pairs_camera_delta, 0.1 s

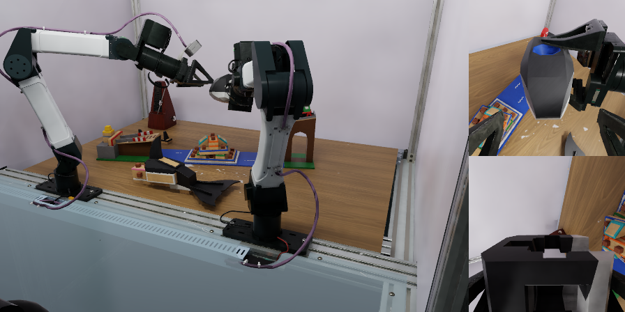R 15 -199 1165, -10 -6 99, -10 99 5, 82. L -88 -217 1129, 88 30 36, 35 9 -93, 87. Camera 503, 0 -93 -37

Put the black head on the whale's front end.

R: position x=-3 y=+1 z=+0 rotation rx=-0.1 ry=-0.4 rz=-0.3 grip=-13 | L: position x=-4 y=+6 z=+0 rotation rx=-0.4 ry=+0.1 rz=+1.4 grip=+1
